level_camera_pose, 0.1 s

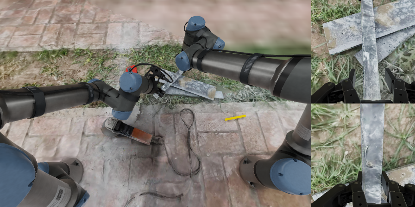R 161 688 544, -3 100 -2, 73 0 -69, 34. L 4 654 379, 36 85 39, 73 0 -69, 52. Camera 743, -2 92 40, 100 2 0
R540672386497600498573500431034 L501664345536585539573500431052

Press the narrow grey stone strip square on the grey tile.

R540672386497600498573500431000 L501668344536585539573500432052
